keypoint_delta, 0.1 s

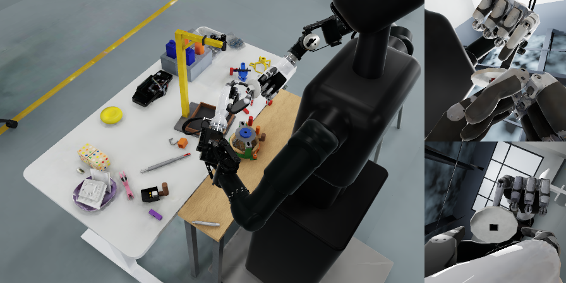R 149 820 885, -65 -28 -71, -45 89 7, 72, tips -14 99 193, -13 193 199, -26 128 150, -48 134 143, -69 139 137. L 128 808 863, 87 -39 30, -41 -24 88, 18, tips 57 136 190, 60 177 200, 60 135 146, 80 139 136, 101 145 128. Camera 1143, 0 78 62, 100 0 0

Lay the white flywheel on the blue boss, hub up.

R503500503503496499497507500t500500500i500499500 L500500500507504484493496516t500500500
